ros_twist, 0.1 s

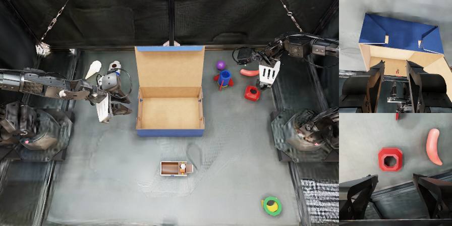R 196 -345 81, 0 -1 -100, 95 -32 0, 60. L 70 143 125, 12 -71 -69, 98 20 -4, 32. Camera -295 -15 828, 43 2 -90, 1 -100 -2

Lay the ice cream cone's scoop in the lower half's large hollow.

right_twist: {linear: {x: 0.000, y: 0.000, z: 0.000}, angular: {x: 0.00, y: 0.00, z: 0.00}}
right_gripper: {position: 0.060}
left_twist: {linear: {x: 0.105, y: 0.093, z: -0.011}, angular: {x: 0.23, y: 0.06, z: 0.30}}
left_gripper: {position: 0.031}
